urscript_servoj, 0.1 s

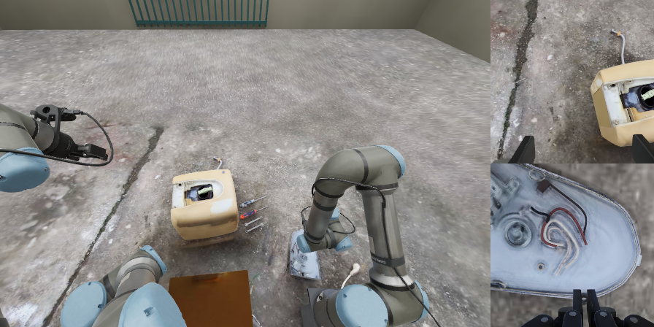R joints -79 -142 -141 12 89 -86, 364 -453 79, 0 0 -100, 99 13 0, 8. L joints -45 -54 -111 -86 71 40, 375 447 706, 46 -2 -89, 2 -100 4, 87. Camera -57 -34 1191, 66 -2 -75, 0 -100 3
servoj([-1.3711, -2.4784, -2.4616, 0.2144, 1.5474, -1.4992]) # right
rq_move(231) # right
servoj([-0.7902, -0.9473, -1.9356, -1.4962, 1.2463, 0.6985]) # left
rq_move(0) # left

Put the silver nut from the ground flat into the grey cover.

servoj([-1.3738, -2.5216, -2.4454, 0.2401, 1.5469, -1.5020]) # right
rq_move(255) # right
